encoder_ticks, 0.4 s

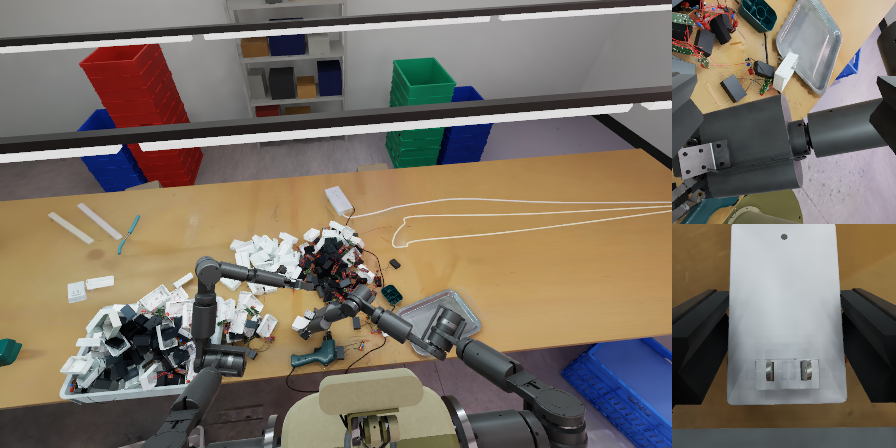R joints -37 110 39 -41 38 57 -14, 494 155 46, 28 50 -82, 87 -50 -1, 50. L joints -138 -91 101 -92 -63 104 -16, 506 122 303, 6 -82 -57, -53 -51 67, 76. Camera -98 48 1245, 69 -4 -73, -9 -100 -3
1629,3304,2492,1577,2480,2695,1883,50,480,1010,3201,999,1330,3227,1863,76

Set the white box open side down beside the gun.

1615,3309,2496,1616,2482,2658,1858,9,480,1010,3201,999,1330,3227,1863,78
